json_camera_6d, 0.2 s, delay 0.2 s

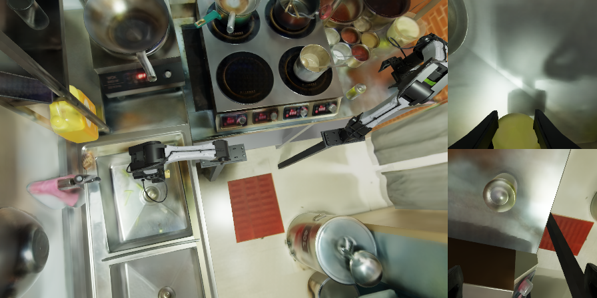R 776 -338 1150, -11 23 97, 40 90 -17, 89. L -355 142 1328, -13 22 97, -17 -97 20, 27. Camera 1415, 10 -23 -97
{"right": {"position": [0.776, -0.338, 1.150], "rotation": [0.910, -0.371, 0.188, 0.402, 0.900, -0.169], "gripper": 0.089}, "left": {"position": [-0.355, 0.142, 1.328], "rotation": [-0.977, 0.134, -0.166, -0.166, -0.966, 0.200], "gripper": 0.027}}

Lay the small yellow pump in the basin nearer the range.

{"right": {"position": [0.776, -0.338, 1.150], "rotation": [0.910, -0.371, 0.187, 0.402, 0.900, -0.169], "gripper": 0.090}, "left": {"position": [-0.352, 0.147, 1.340], "rotation": [-0.979, 0.147, -0.144, -0.176, -0.961, 0.213], "gripper": 0.022}}
